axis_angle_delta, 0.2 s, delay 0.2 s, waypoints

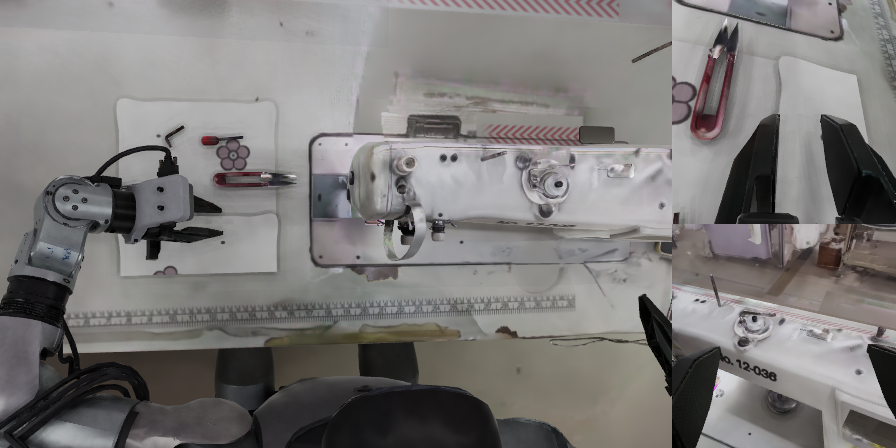R 170 -272 308, 87 40 -28, 41 -91 -3, 82. L 209 161 40, -6 -86 -51, -97 -7 23, 23. Camera 207 118 752, 1 -15 -99, 5 -99 15

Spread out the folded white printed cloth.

right position: 0.0 0.0 0.0
left position: 0.0 1.2 0.0; rotation: 0.94 0.21 -0.28 2.1; gripper: 2.4
